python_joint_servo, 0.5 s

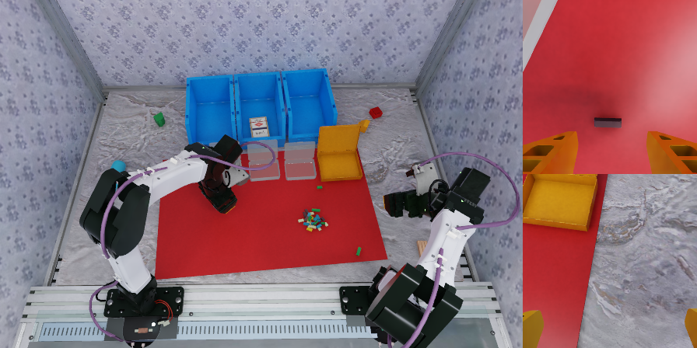R joints -39 58 42 -45 -32 -43, 239 -384 136, 64 16 -75, 23 -97 -1, 94. L joints -36 101 68 -52 -1 14, 272 118 48, 7 -4 -100, -76 -65 -3, 47. Camera -169 -5 950, 50 0 -86, -1 -100 -1
right.servo_j([-0.686, 1.020, 0.732, -0.784, -0.561, -0.758])
right.gripper.move(0.094)
left.servo_j([-0.634, 1.765, 1.195, -0.910, -0.012, 0.253])
left.gripper.move(0.047)

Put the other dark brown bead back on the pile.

left.servo_j([-0.587, 1.697, 1.136, -0.880, 0.037, 0.346])
left.gripper.move(0.048)
